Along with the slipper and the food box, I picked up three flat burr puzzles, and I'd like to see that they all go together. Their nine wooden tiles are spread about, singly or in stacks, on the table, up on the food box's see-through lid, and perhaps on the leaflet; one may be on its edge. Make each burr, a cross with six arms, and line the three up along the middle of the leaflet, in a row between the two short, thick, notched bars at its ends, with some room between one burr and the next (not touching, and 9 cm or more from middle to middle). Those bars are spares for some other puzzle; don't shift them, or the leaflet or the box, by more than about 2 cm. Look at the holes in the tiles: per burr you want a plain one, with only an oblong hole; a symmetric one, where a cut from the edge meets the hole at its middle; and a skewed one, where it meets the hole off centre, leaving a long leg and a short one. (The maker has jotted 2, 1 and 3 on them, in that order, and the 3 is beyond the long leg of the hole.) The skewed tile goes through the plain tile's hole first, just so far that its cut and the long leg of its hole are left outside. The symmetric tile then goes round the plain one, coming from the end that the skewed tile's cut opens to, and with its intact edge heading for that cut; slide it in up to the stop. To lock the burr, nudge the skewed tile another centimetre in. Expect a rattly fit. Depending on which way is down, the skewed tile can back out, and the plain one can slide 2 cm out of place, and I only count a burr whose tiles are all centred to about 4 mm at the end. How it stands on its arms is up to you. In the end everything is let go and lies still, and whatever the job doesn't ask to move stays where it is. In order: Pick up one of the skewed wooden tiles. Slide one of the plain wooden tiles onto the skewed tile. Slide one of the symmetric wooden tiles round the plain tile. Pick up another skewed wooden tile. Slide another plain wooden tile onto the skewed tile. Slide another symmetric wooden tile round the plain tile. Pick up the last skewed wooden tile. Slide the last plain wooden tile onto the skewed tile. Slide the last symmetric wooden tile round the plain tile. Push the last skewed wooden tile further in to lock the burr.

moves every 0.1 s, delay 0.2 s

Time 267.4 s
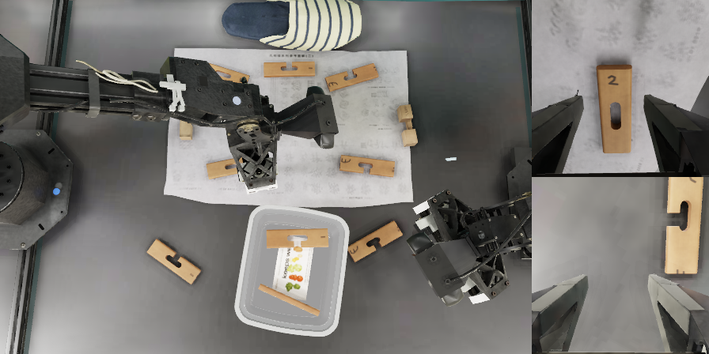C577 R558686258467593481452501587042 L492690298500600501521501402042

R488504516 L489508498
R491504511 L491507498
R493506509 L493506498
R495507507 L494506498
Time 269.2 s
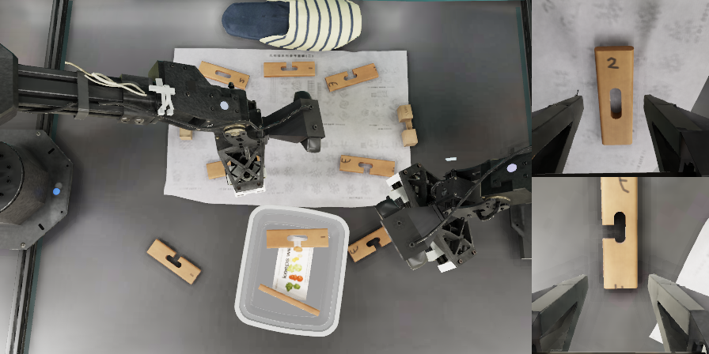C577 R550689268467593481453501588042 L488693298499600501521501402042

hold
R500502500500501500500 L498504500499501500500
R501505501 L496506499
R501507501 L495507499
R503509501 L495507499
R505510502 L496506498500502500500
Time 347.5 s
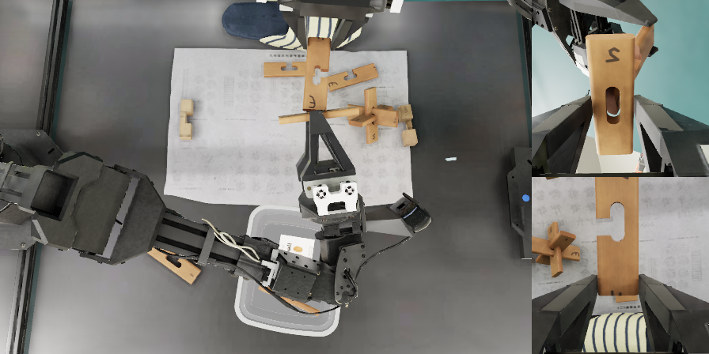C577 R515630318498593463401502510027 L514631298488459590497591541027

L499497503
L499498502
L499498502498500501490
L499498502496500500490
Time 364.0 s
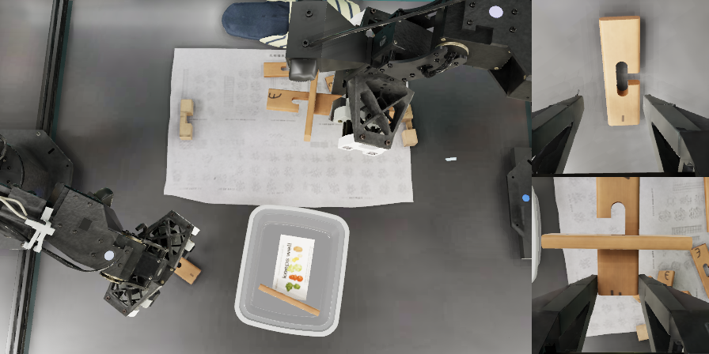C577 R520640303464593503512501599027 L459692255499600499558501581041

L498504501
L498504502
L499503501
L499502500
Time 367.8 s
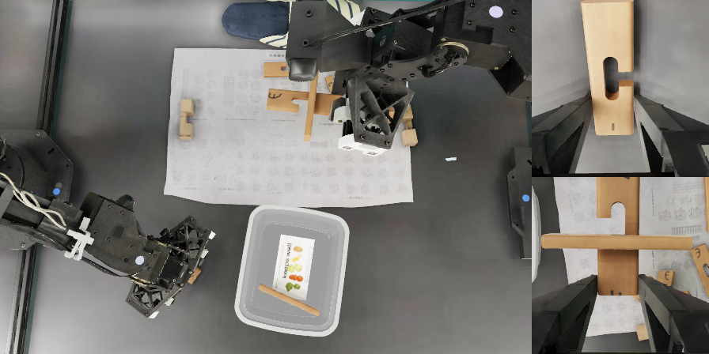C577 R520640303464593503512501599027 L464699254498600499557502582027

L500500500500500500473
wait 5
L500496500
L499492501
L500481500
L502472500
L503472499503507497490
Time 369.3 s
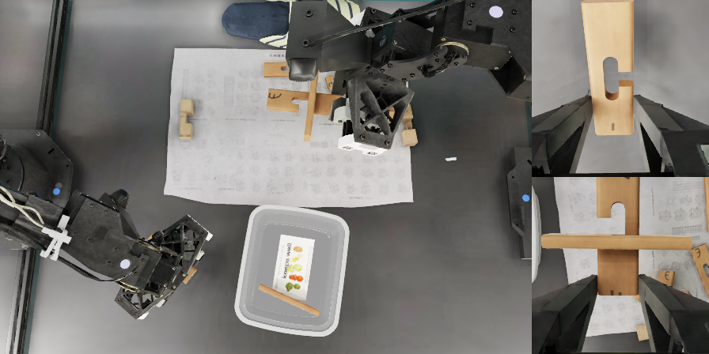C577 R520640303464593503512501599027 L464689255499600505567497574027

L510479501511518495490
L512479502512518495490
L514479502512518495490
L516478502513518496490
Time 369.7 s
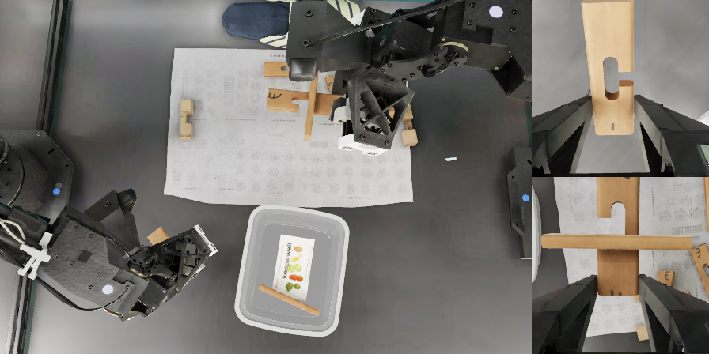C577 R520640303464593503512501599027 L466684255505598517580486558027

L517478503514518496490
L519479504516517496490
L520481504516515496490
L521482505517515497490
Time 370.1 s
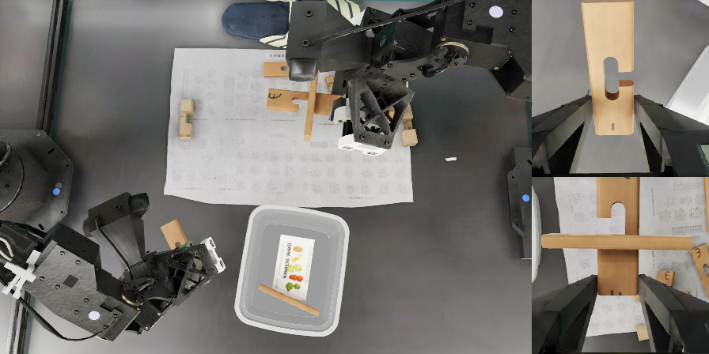C577 R520640303464593503512501599027 L471678256514595529590475537027

L522482505518514498490
L525481507519513498490
L525482507520512498490
L526483508521511498490
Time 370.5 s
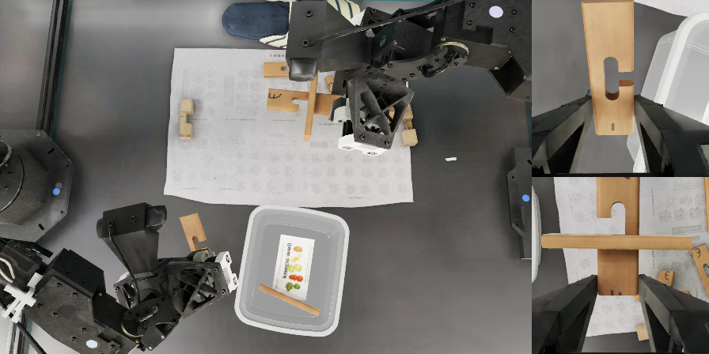C577 R520640303464593503512501599027 L478671258524585546594467512027

L527482508521510498490
L528481509521509498490
L528482510522508499490
L528482511522506499490
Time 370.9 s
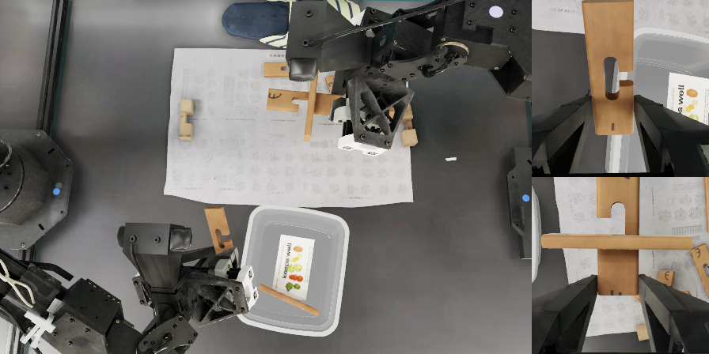C577 R520640303464593503512501599027 L486666261531574560594465495027

L528481512523505499490
L528482513523504499490
L528482514523503499490
L528482517523501500490
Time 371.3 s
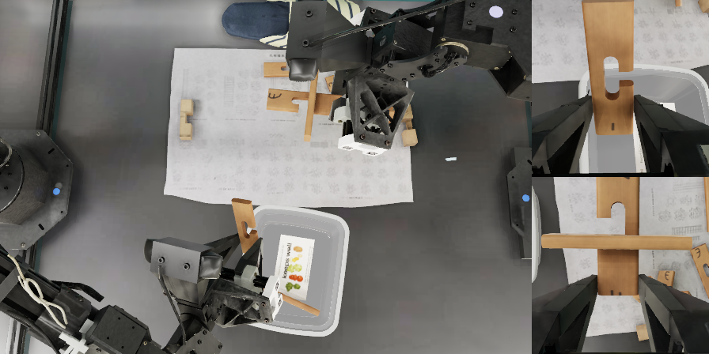C577 R520640303464593503512501599027 L496661264537554576592470477027

L527482519523500500490
L526482521523498500490
L525482521523498500490
L523482522523497500490
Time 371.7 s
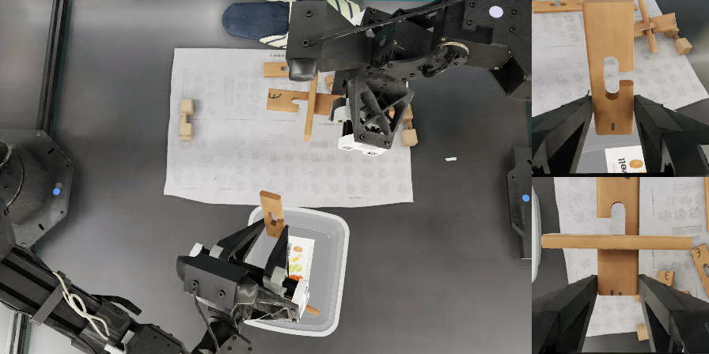C577 R520640303464593503512501599027 L504657269537535586592478469027

L522482522523496500490
L519483523522495500490
L516483523521495500490
L512486517515496499490
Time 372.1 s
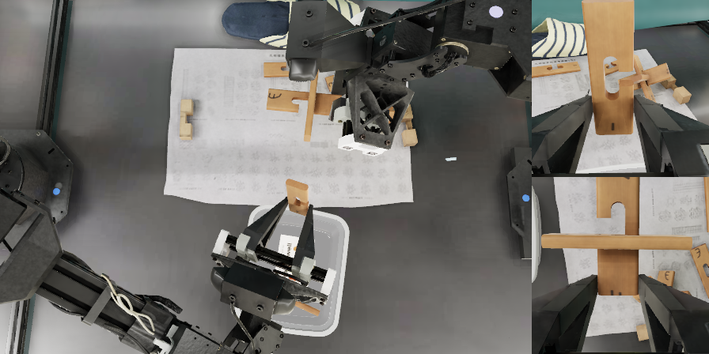C577 R520640303464593503512501599027 L511653275534512593594488467027

L509488515512496499490
L508488513511496499490
L507488513511497499490
L506490513510497499490
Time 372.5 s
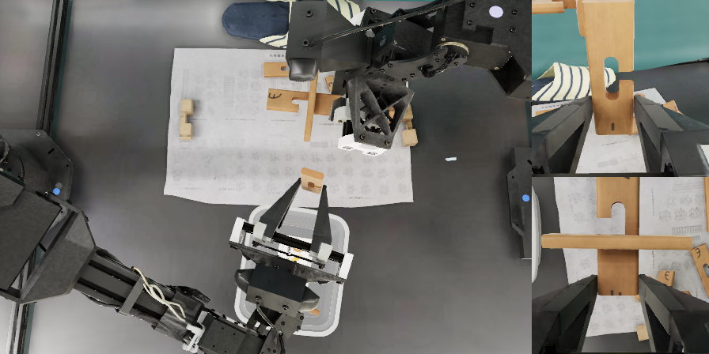C577 R520640303464593503512501599027 L515651281529494595595496470027

L504490509507497499490
L504490508506497499490
L504490509507498499490
L504490510507498500490
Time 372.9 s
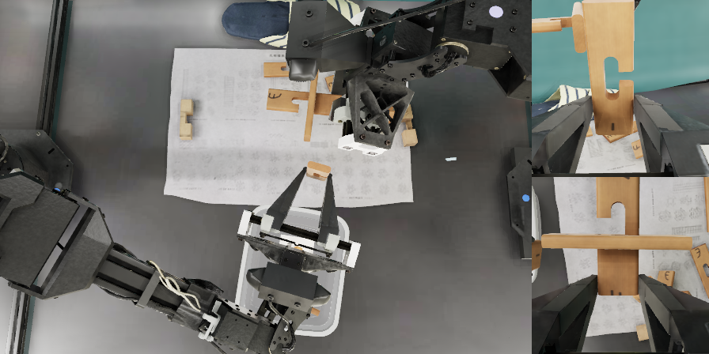C577 R520640303464593503512501599027 L516650284527487595596499473027

L503490511506497500490
L502492507504498499490
L502492504502499498490
L501492503
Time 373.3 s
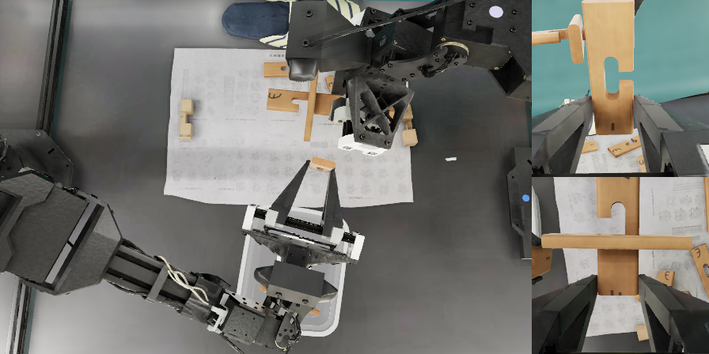C577 R520640303464593503512501599027 L517649287525480595597502475027

L501493502
L501493502
L501493502
L501493502
L500495502
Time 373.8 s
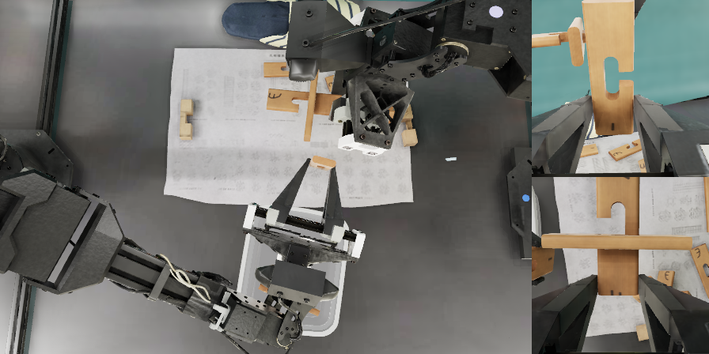C577 R520640303464593503512501599027 L518648287525480595597502475027

L500496501
L500497501
L500497500
L500497501
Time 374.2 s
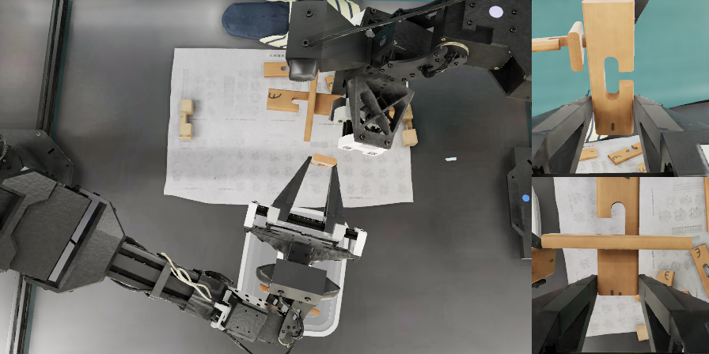C577 R520640303464593503512501599027 L518647287524479595597501476027

hold
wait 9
L495500502
L489500505501500500490
L485500506
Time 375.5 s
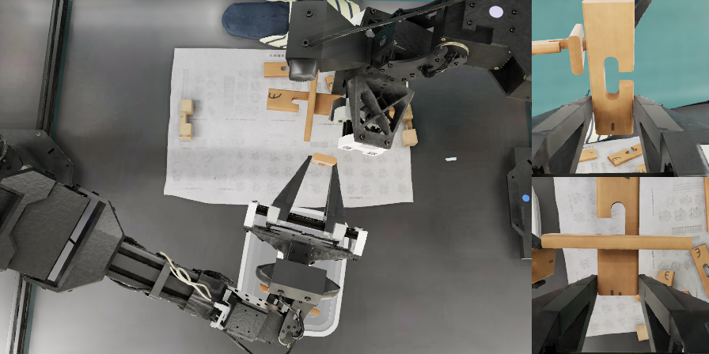C577 R520640303464593503512501599027 L518647287524479595597501476027

L485502507
L489502505501500500490
L492503506
L493503506
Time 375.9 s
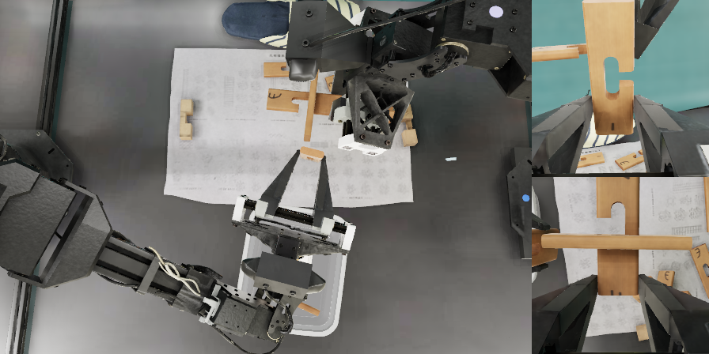C577 R520640303464593503512501599027 L513646289524478595597500475027

L494502507
L496501507
L499502507
L500503506
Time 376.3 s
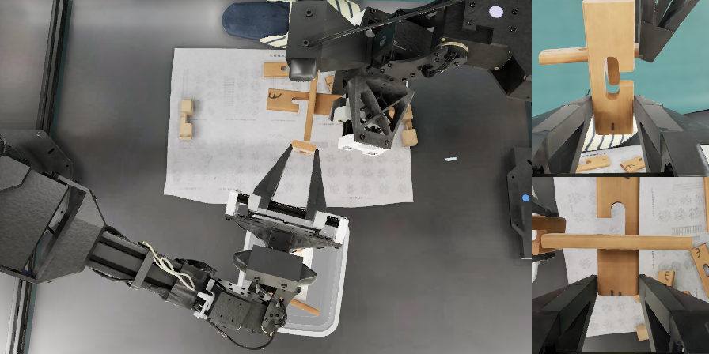C577 R520640303464593503512501599027 L512645291524478595597499476027

L500503506
L500503504
L500503502
L499503502
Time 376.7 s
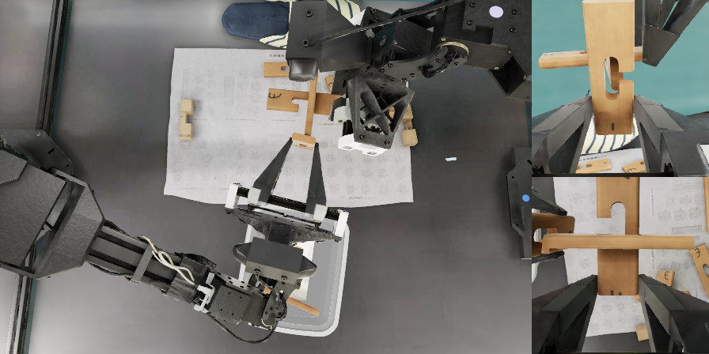C577 R520640303464593503512501599027 L512645293524478595597499476027

L499503502
L499504502
L499503502
L500503502
L499502502
L500502501
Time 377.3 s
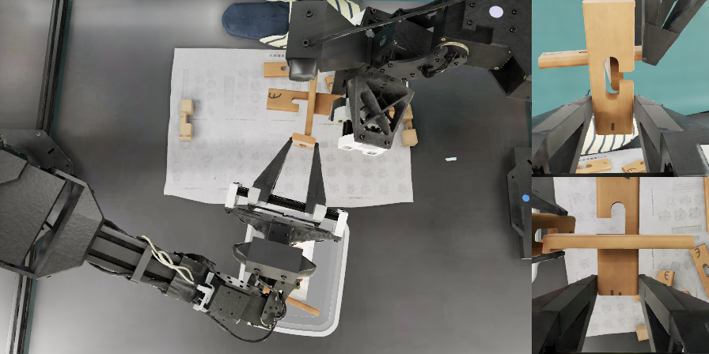C577 R520640303464593503512501599027 L512645293524478594597500475027

L500502502
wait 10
L501501500
L502499500500500501490
L504499500
L505499500501500502490
L506498499
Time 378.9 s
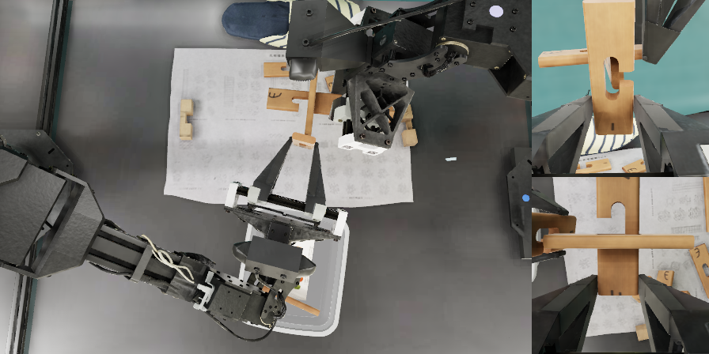C577 R520640303464593503512501599027 L512646293524478594597500475027

L506497499
L507497500500500501490
L507497499
L506497499
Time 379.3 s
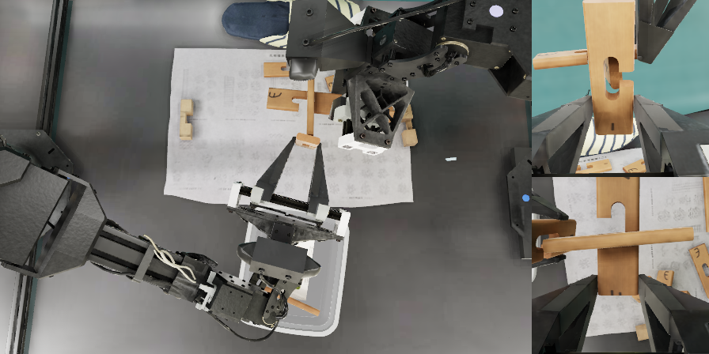C577 R520640303464593503512501599027 L513645293525478594597503475027

L506497499
L505496498500495499490
L504493498500490498490
L503493498500487497490
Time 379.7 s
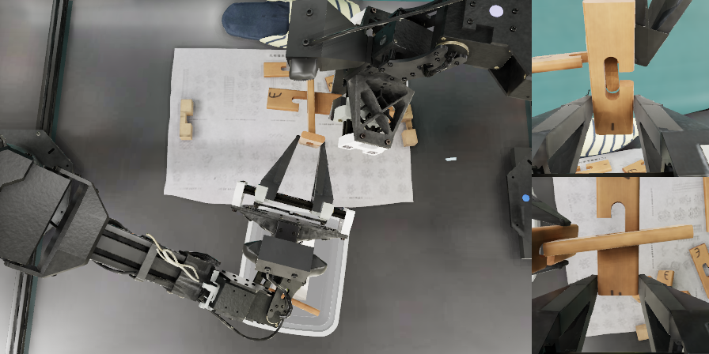C577 R520640303464593503512501599027 L514645294524478595597503477027

L502493497500487496490
L501494498500491496490
L501493497500495497490
L501493497496498498490
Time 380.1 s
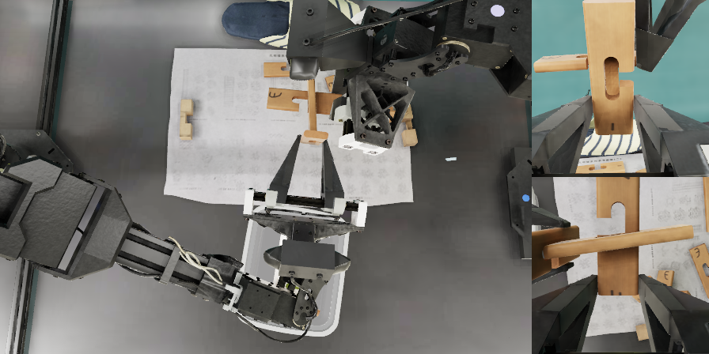C577 R520640303463593503512501599027 L514644294509478597600501492027

L501494497493499498490
L501496498490499498490
L501496499488498498490
L501496500487498498490
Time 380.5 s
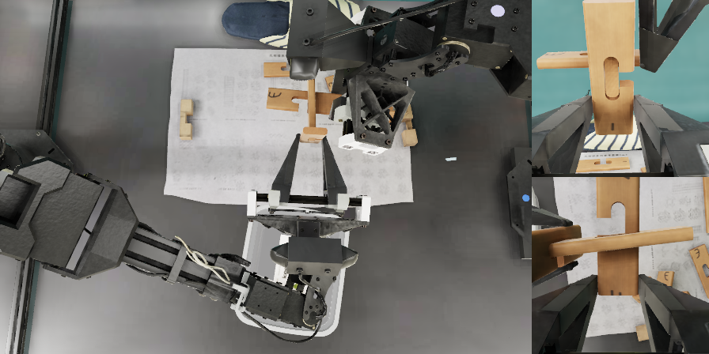C577 R520639303463593503512501599027 L514645295503483598600500497027

L501498502486498498490
L499498502490501498490
L497498503494504499490
L496499501496506499490
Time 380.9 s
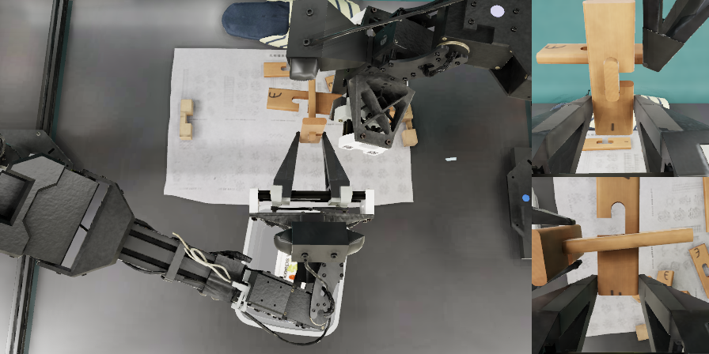C577 R520640303463593503512501599027 L514645296500496600600499500027

L495499500497506500490
L495499500498506500490
L497499498499504500490
L498499497
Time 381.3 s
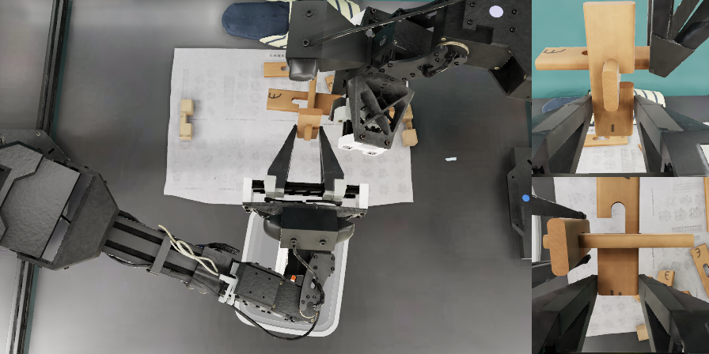C577 R520640303464593503512501599027 L513645298506498600600498494027

L499499496
L499498496
L499498496
L499498496
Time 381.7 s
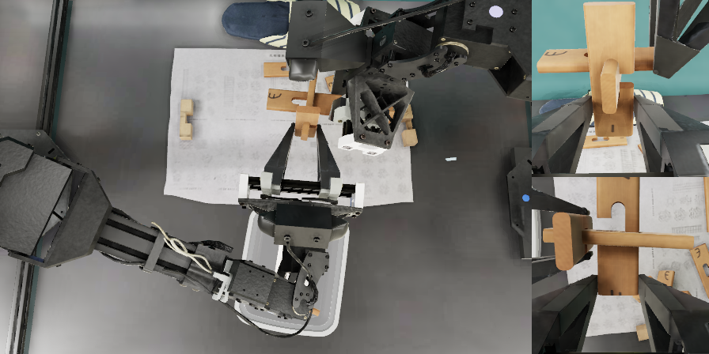C577 R520640303464593503512501599027 L512645298508498600600498492027

L500499495
L500500496
L500499496
L500499497
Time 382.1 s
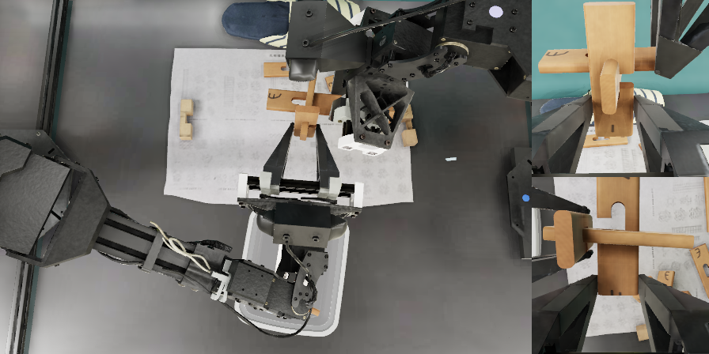C577 R520640302464593503512501599027 L512645298508499600600498492027

L501499497
L500499498
R501500502
R501500502
hold
R501500502
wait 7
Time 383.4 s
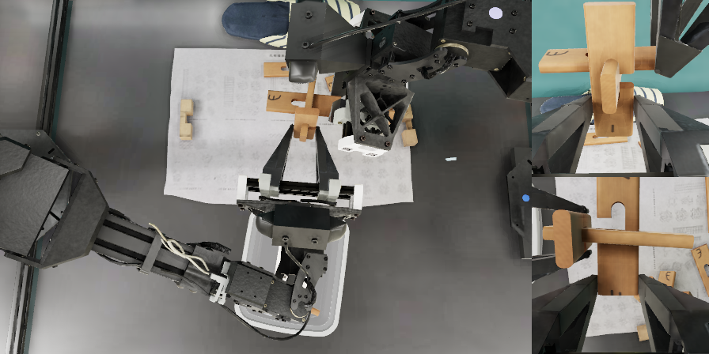C577 R520640302464593503512502599027 L512645298508499600600498492027

hold
L501499502
L502500505
L502500508
L502500510
L501499511
L501500512
L500500513
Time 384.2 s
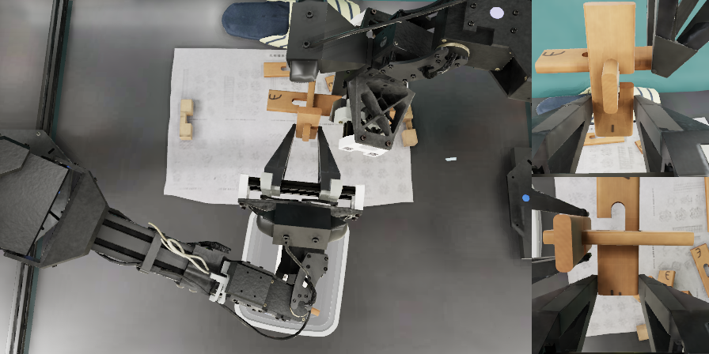C577 R520640302463593503512501599027 L513645298509500600600498491027

L500500511
L500500511
L500500510
L501500511
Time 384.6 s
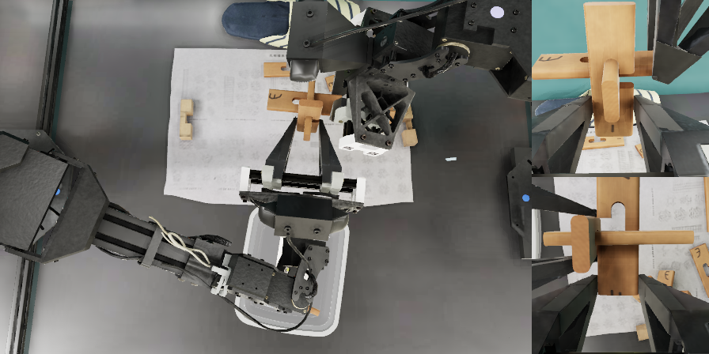C577 R520640303463593503512501599027 L513645300509500600600498491027

L501499511
L501500512
L501500513
L501500514500499500490
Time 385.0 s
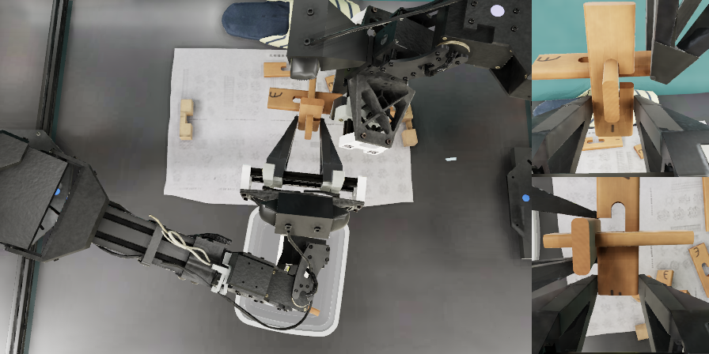C577 R520640303464593503512501599027 L514645301510500600599498490027

L501500516500500500490
L501500519
R499500498 L500499521500500500490
R499500497 L499500522
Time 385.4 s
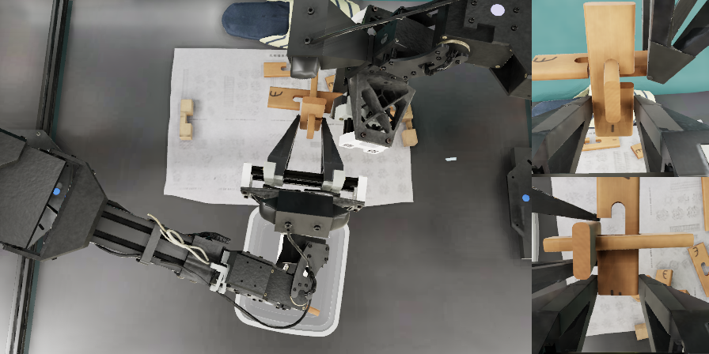C577 R521640303464593504513501599027 L514645301512500599599498488027

R499500496 L499500521
R498500496 L499500521
R498500496 L499499520501497500490
R498500496 L499499519501497500490
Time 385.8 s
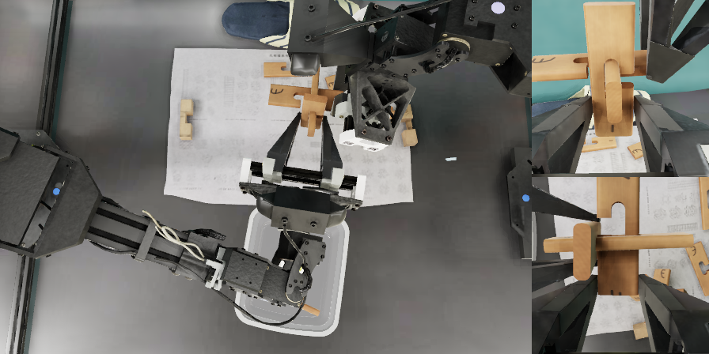C577 R521640304464593504513501599027 L515645302515500599599498485027

R498500495 L499500519501497500490
R498500495 L499499519500496499490
R498500495 L498500519500496500490
R498500495 L498500520500496500490
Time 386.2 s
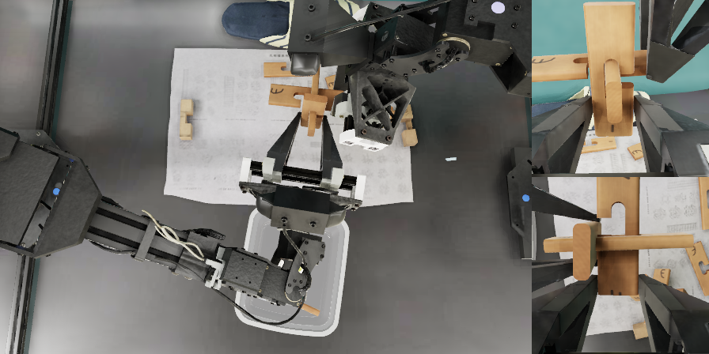C577 R521640304464593504513501599027 L515645302515500599599498485027

R498500495 L498499517500496499490
R498500495 L497499513500496500490
R498500495 L496499511500495500490
R498500495 L497500511500496500490
R499500496 L497499508500496499490
R499501497 L497499506500495499490
R499501497 L496499504500495499490
R500500501 L498500504500496499490
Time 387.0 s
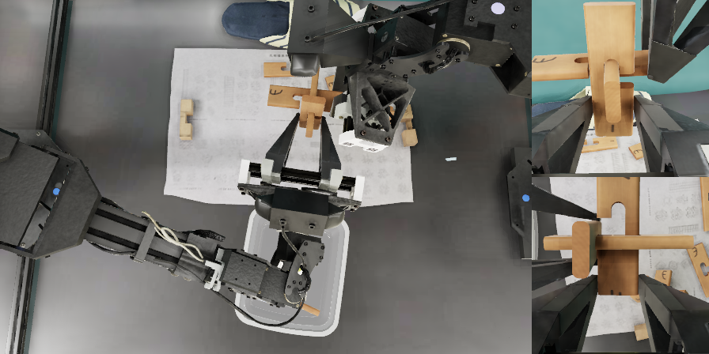C577 R520640303463593503513502599027 L514645301514500599599498486027

R502500510 L498501501
R502500511 L499501498
R502501510 L498502495
R502501509 L499501496
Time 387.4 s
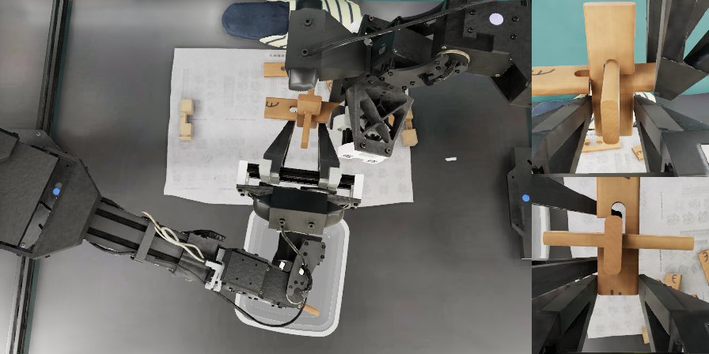C577 R519639300462593501510503599027 L513644301512500599599497488027

R503502509 L498503494
R503502509 L498502491501498501490
R503503509 L500500500500500500490
R504502508 L500500500
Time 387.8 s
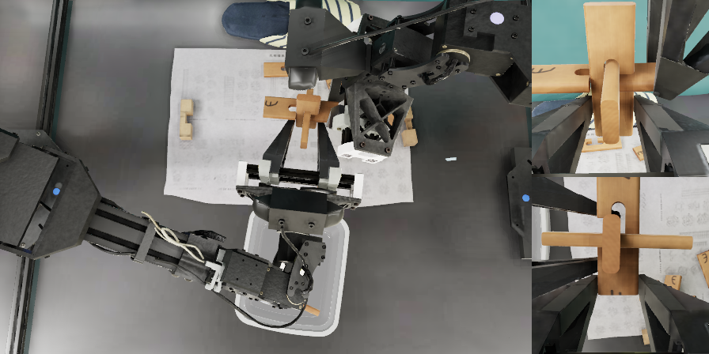C577 R519639300462592502510502599027 L513644301511500599599497489027

R503502508
R501502503 L499500502
R500502500 L498499502
L498499502
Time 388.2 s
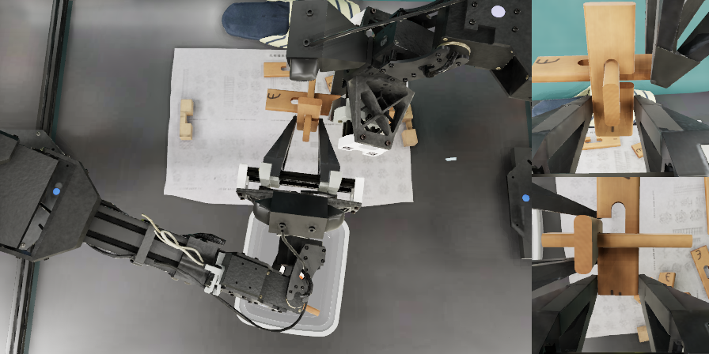C577 R520639302463593503512502599027 L513644300512501599599497488027

R500502499 L498500501
L499499501
hold
L498501499500498500490
L497502497501497500490
R501502499 L497503494501496500490
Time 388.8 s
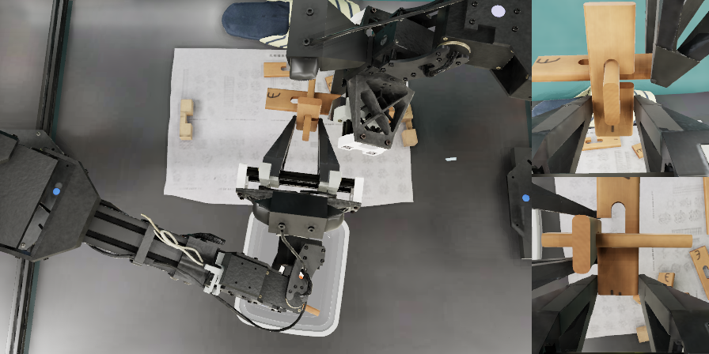C577 R520639302462593503512502599027 L513644300511500599599497489027

R502502499 L497504493501496500490
R503502501 L498505495501497500490
L502505496
L505505498
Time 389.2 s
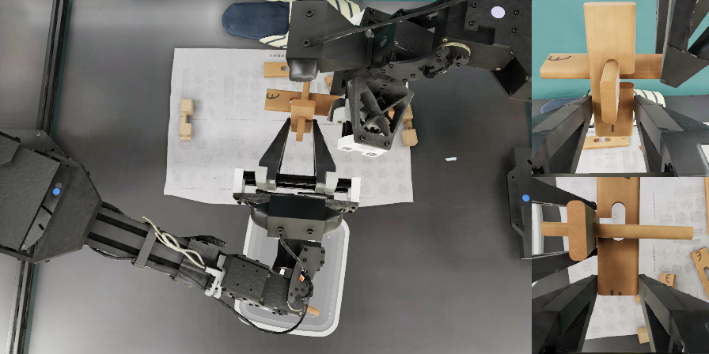C577 R520639302463593503512501599027 L511643300507500600600497493027

L505504500
L505505502
L505505505
L506505505
L506504507
L506504509
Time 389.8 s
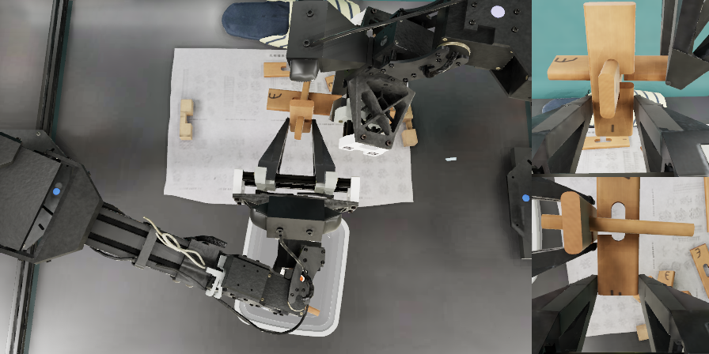C577 R520639303463593503512501599027 L511643300507500600600496493027

R499501497 L505504508
R499501497 L505504508
R499500497 L505504508
R499500497 L505503509
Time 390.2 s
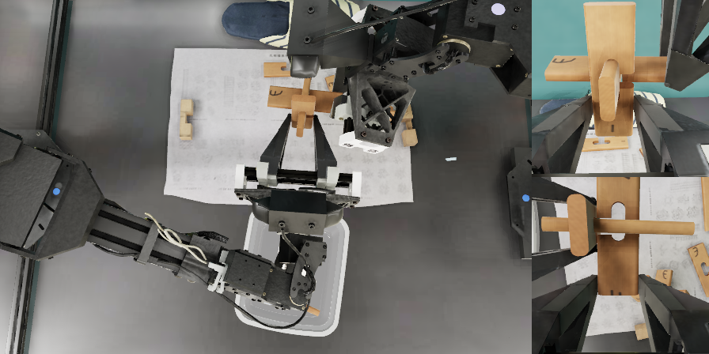C577 R521640303464593504513501599027 L511644301507500600600496493027

R498499497 L505504510
R498500498 L506503511
R498499497 L506503512
R499500497 L506502514502501501490
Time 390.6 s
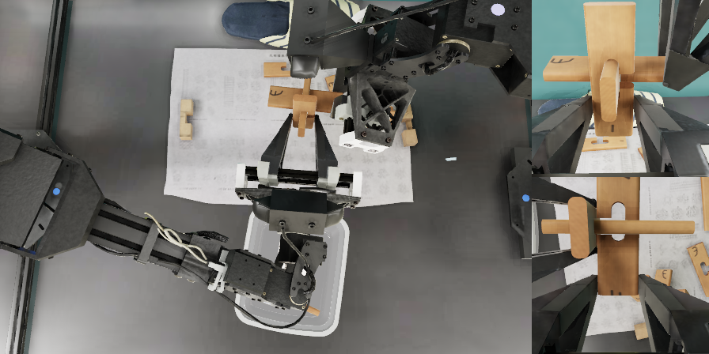C577 R521640303464593504513501599027 L512644301508500600600496492027

R499500498 L506502516
R499500497 L500500500500500500490
R499499497 L500500500
R499499497
